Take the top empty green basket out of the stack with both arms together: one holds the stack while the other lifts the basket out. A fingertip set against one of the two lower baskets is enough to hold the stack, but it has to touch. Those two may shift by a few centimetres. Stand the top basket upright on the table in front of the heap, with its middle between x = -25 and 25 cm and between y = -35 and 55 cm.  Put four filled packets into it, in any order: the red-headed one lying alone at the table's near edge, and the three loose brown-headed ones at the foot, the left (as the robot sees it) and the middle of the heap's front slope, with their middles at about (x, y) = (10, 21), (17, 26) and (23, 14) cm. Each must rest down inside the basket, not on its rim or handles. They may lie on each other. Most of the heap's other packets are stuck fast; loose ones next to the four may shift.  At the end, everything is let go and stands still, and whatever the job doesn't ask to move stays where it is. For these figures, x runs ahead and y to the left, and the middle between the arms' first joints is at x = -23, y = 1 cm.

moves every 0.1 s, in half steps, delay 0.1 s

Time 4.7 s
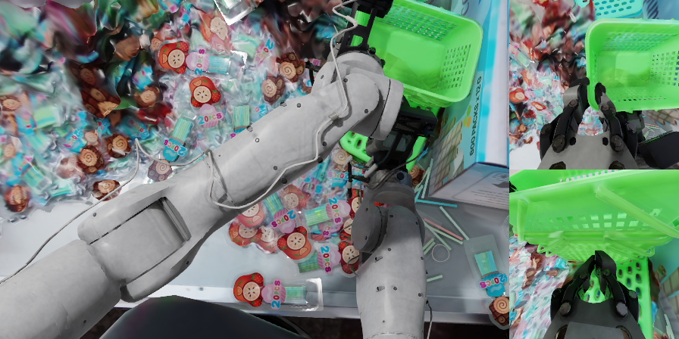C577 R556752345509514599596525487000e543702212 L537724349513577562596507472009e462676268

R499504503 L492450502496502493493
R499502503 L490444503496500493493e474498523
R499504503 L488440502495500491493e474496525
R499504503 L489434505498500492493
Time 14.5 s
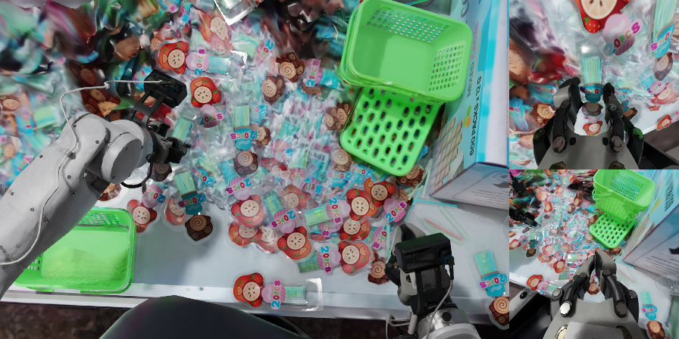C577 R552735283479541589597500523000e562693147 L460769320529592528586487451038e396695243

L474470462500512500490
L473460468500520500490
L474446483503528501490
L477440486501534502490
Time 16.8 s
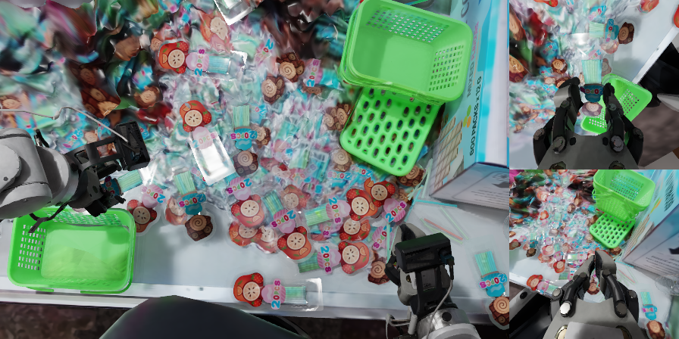C577 R552735283479541589597500523000e562693147 L436746293528595511534501406038e364667237

L417508390507554521490
L439528410503538516490
L459546435501524510490e493482477
L478566463499510504490
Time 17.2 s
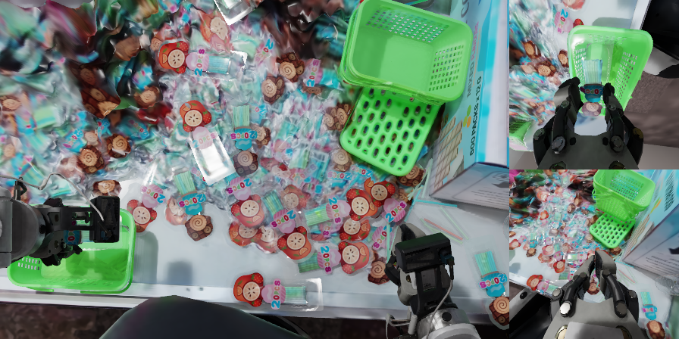C577 R552735283479541589597500523000e562693147 L421749276519598509501509400038e356651232

L488578476
L498572494
L503562497
L504554501
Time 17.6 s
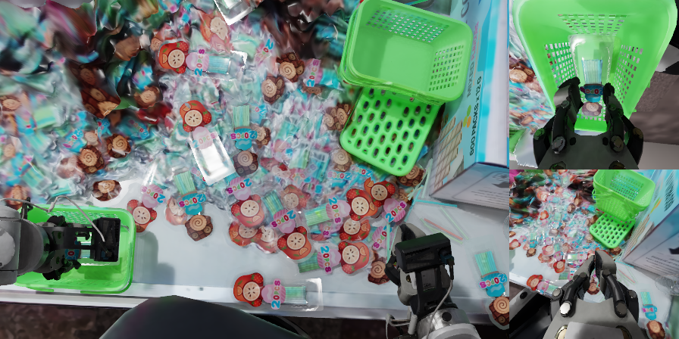C577 R552735283479541589597500523000e562693147 L418763272518598508498509400037e358657230

L504548499
L504528501499500498514
L504512501499500498514
L503502503500500500511
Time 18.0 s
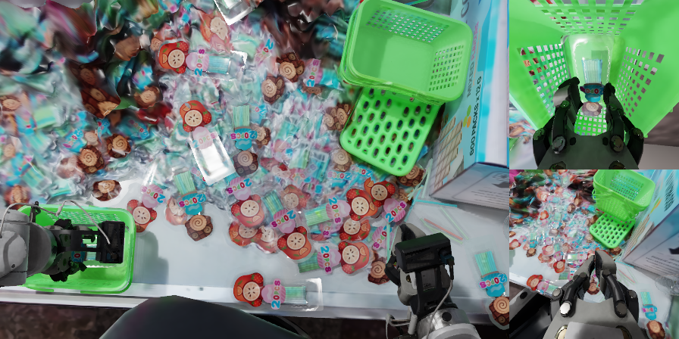C577 R552735283479541589597500523000e562693147 L418771271518598508499508400043e360663229

L504502499
L504500499
L504500499
hold
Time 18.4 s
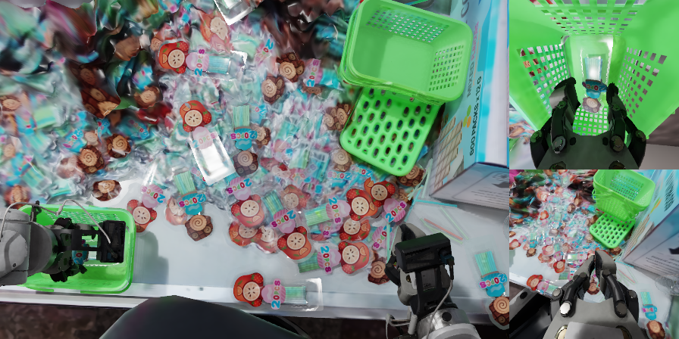C577 R552735283479541589597500523000e562693147 L419771271518598508499508400050e360662229

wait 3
L504466501
L507434502
L506404506
L506390505
L520410511501486497500
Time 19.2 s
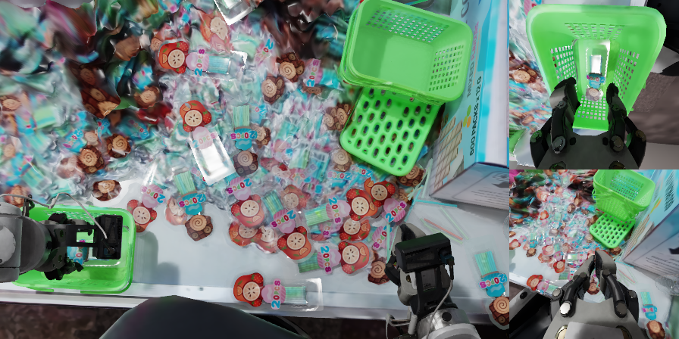C577 R552735283479541589597500523000e562693147 L420757272518598507500508400050e357656230

L531438513501470496500
L548472519500448494500
L561492527501434491500
L571500526500428487505
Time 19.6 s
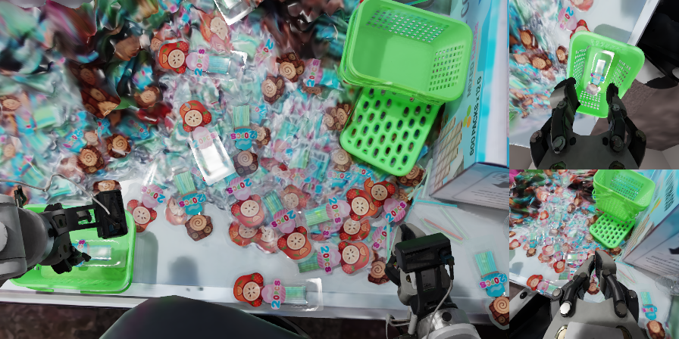C577 R552735283479541589597500523000e562693147 L427747275517598513528508404050e358656228

L573500527500426487505
L573500527500424487506
L572500528500422487500
L569502527498422488500
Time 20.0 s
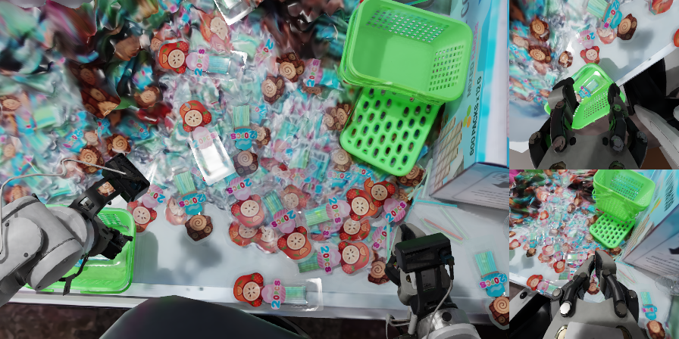C577 R552735283479541589597500523000e562693147 L440747280514596523575505434056e370676222

L569504527500422487500
L571504526500426487500
L570504522498428488500e599562501
L566514523498436488505e606552492
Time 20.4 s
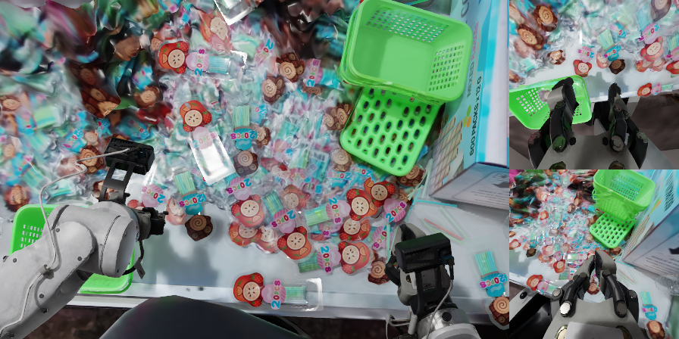C577 R552735283479541589597500523000e562693147 L454748286506596529599498485057e389692218

L562526523499444490505
L551558516498456492500
L544580514498466494500e611518461
L527578506497476499500e603510455
